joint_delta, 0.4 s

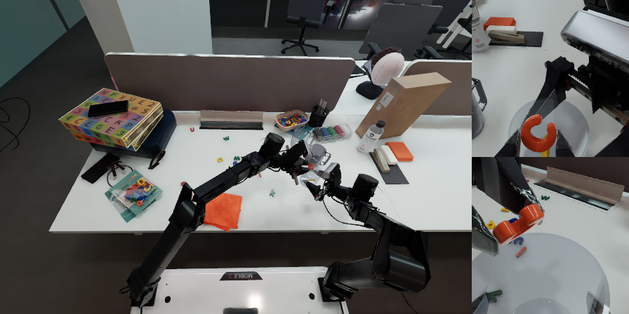R joints -23 82 33 21 -64 -25, 356 -283 143, 70 67 -22, 69 -72 -1, 65. L joints -48 138 127 -12 38 16, 363 -258 198, 2 -95 -31, -100 -3 1, 22. Camera -78 34 817, 62 -3 -79, -2 -100 3

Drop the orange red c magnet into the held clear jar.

R500500500500500500460 L486519536498490489478
